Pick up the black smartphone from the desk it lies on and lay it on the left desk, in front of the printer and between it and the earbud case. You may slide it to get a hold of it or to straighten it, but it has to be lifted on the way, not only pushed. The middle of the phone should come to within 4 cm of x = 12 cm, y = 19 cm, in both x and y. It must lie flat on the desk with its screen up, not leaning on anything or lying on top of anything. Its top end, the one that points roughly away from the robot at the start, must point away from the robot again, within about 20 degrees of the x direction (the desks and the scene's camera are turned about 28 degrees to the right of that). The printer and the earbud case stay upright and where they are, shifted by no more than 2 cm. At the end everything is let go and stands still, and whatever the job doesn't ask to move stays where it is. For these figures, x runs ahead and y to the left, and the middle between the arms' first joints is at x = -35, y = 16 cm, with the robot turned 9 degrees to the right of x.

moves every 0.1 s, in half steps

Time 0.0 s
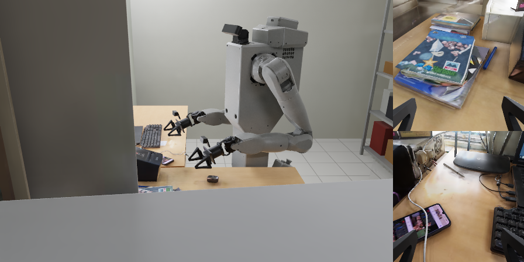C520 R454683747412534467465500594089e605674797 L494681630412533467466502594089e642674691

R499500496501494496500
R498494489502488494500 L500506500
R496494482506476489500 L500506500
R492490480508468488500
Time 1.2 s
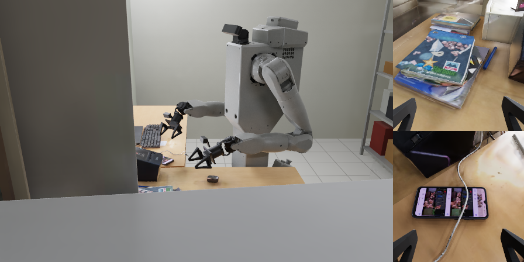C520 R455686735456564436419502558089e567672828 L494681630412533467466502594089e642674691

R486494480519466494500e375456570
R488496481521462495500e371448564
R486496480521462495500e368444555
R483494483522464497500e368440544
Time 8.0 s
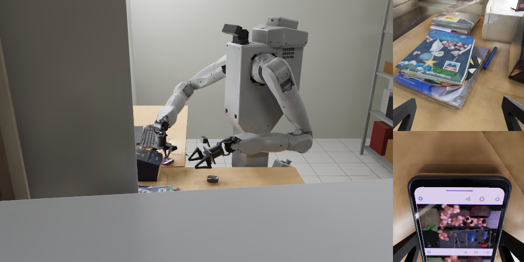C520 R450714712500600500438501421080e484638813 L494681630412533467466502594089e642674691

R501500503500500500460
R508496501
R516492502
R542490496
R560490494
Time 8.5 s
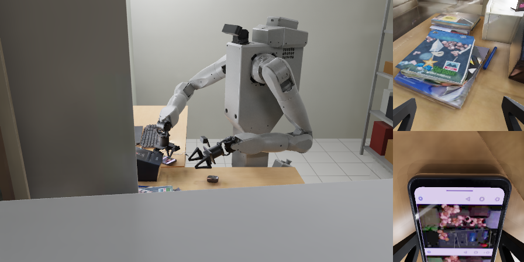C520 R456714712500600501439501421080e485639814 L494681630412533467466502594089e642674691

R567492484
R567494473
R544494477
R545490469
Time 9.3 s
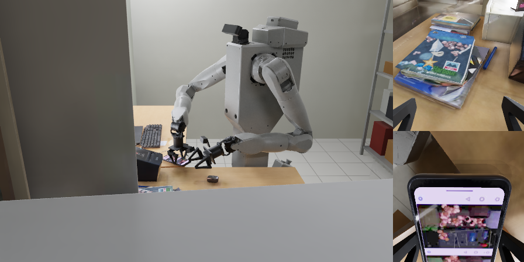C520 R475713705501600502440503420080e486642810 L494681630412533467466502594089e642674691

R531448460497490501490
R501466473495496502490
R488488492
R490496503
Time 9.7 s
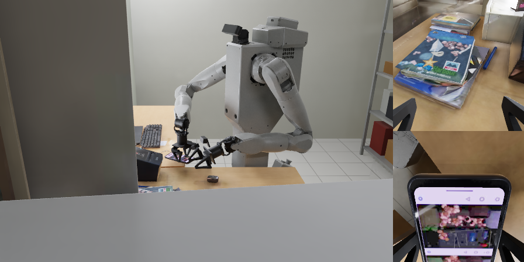C520 R481706699502600500444501417080e484642806 L494681630412533467466502594089e642674691

R493494502
R496494501
R496494499
R496494499
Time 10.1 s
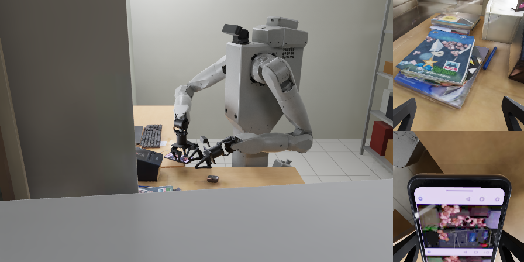C520 R480706699501600501444501417080e484642807 L494681630412533467466502594089e642674691

R497496497
hold
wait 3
R510496489500494500490
R520492480500488500490
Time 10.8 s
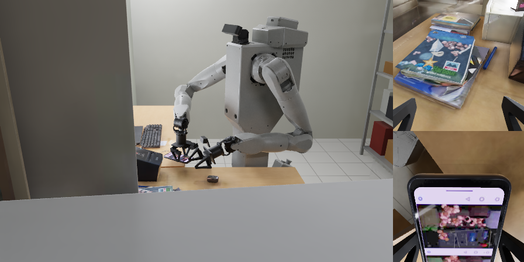C520 R480706699501600501444501417080e484641806 L494681630412533467466502594089e642674691

R529490466500474500490
R537490450500464500490
R533490448499462502490e472482448
R524492451499462502490e471476449
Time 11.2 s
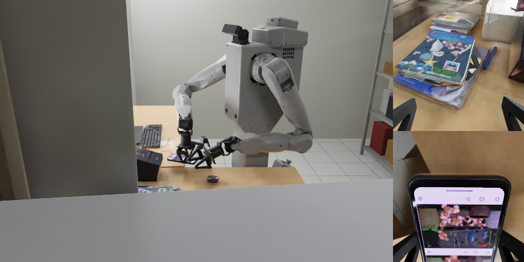C520 R487705691501600501466501406080e481640798 L494681630412533467466502594089e642674691

R512492455497464501490
R507496456497466501490
R510504461500464500490
R513508462500462500490
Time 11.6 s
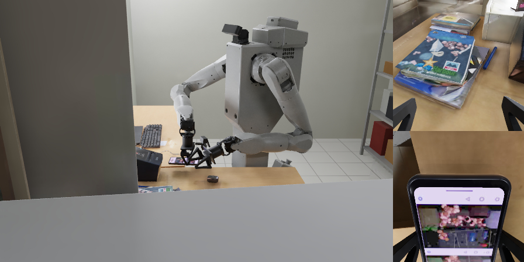C520 R489704684501600501488501401080e478638791 L494681630412533467466502594089e642674691

R510510461500464500490
R505510462499464502490
R501514460499464502490
R500518464499466502490
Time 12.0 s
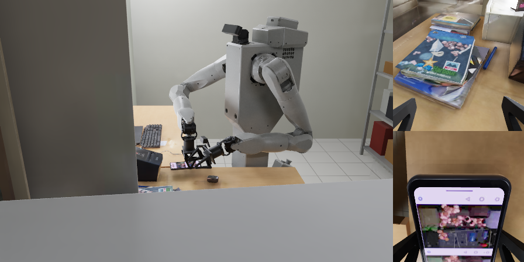C520 R491707677501600501517500402080e476637783 L494681630412533467466502594089e642674691

R501512475500478500490
R498512482500486500490e511518487
R494516487500488500490e516522491
R498520489500490500490
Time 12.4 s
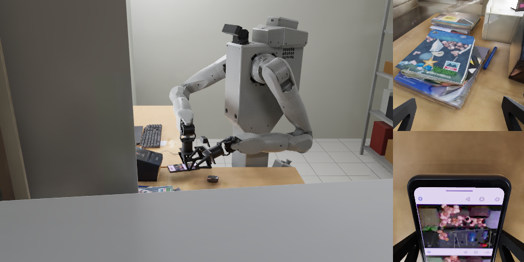C520 R488707673499600499527499404080e477638780 L494681630412533467466502594089e642674691

R508526494501490498490
R507520492501492498490
R504514489500492500490
R502516488500490500490e514520490
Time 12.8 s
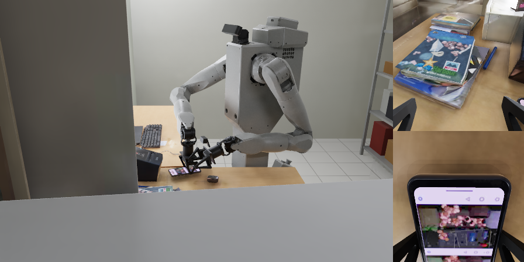C520 R489711672500600500534500406080e478639778 L494681630412533467466502594089e642674691

R500512489500492500490e515522493
R501508496
R507510505
R507508505
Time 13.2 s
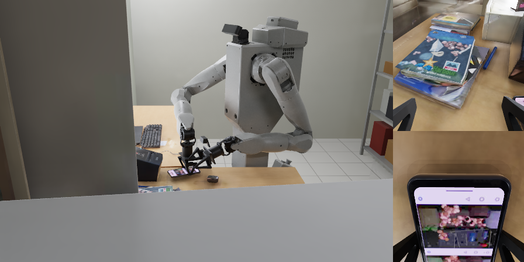C520 R489712671500600500536500407080e480641778 L494681630412533467466502594089e642674691

R504506501
R504506501
R502504501
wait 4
R500506500
R500512500
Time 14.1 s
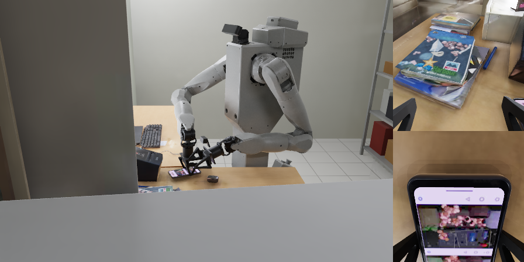C520 R489713671500600500536500407080e480642778 L494681630412533467466502594089e642674691

R500514500
R501512498
R503512499e512516502
R503510497e514516503
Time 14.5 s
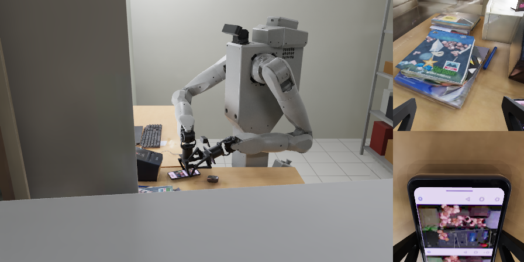C520 R489715671499600500536500407080e481643777 L494681630412533467466502594089e642674691

R504510499
R504510501
R502508501
R500510500
R498510499
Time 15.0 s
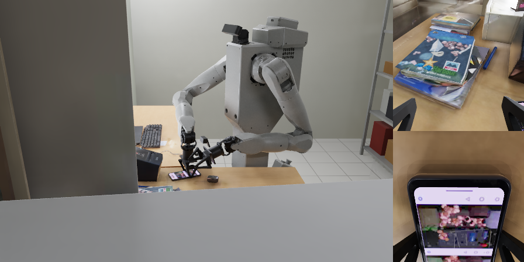C520 R489716671500600500536500407080e482645777 L494681630412533467466502594089e642674691

R500500500
R500500500
hold
hold
R499502502500500500514
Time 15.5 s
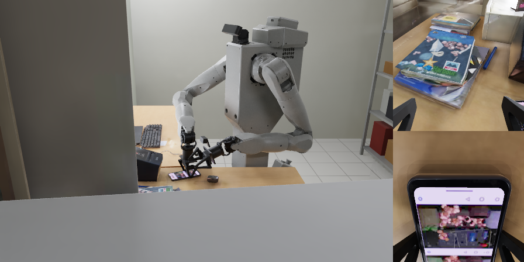C520 R489716670500600500536500407080e482645777 L494681630412533467466502594089e642674691

R499502502500500500510
R500502500500500500510
hold
hold
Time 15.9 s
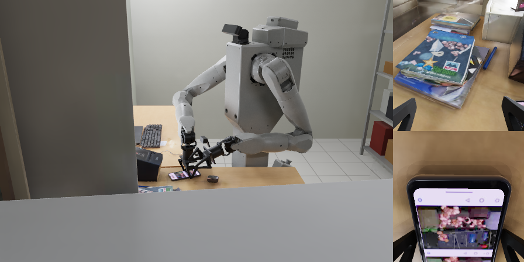C520 R489717670500600500536500407089e482644777 L494681630412533467466502594089e642674691

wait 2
R499474502
R499446502
R498432518
R487426529
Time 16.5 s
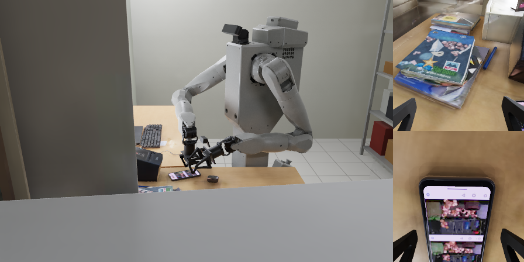C520 R491708671501600500538499407089e480642779 L494681630412533467466502594089e642674691

R484452539
R488478534
R495490526e484476520
R495492520e484476515
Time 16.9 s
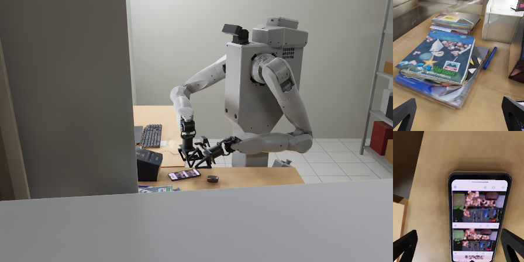C520 R489704678500600501537501407089e478639785 L494681630412533467466502594089e642674691

R495486513
R488482509
R493488514
R494490517
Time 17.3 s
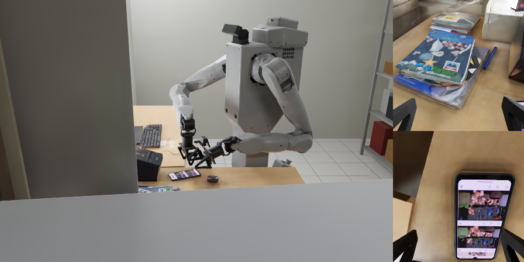C520 R489702679500600500537500407089e476637786 L494681630412533467466502594089e642674691

R496492511
R496496505
hold
hold
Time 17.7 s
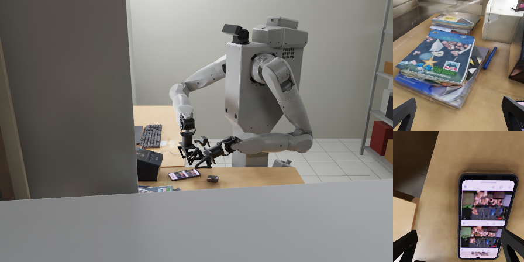C520 R488701681500600500537500407089e476636788 L494681630412533467466502594089e642674691

hold
hold
hold
hold
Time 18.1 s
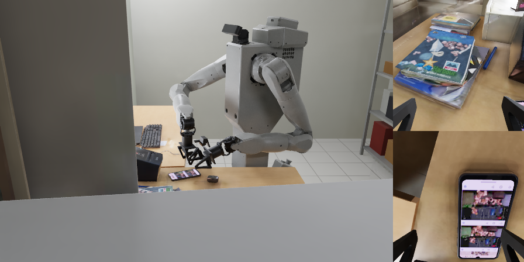C520 R488701681500600500537500407089e476636788 L494681630412533467466502594089e642674691

hold
hold
hold
hold
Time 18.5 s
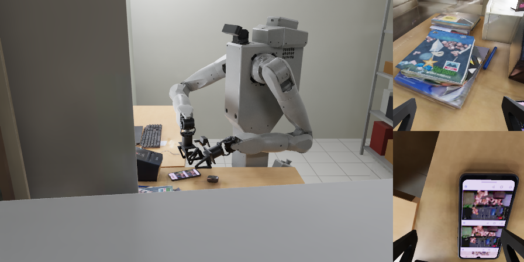C520 R488701681500600500537500407089e476636788 L494681630412533467466502594089e642674691

hold
hold
hold
hold
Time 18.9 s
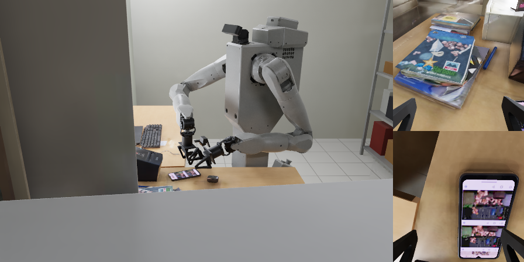C520 R488701681500600500537500407089e476636788 L494681630412533467466502594089e642674691

done
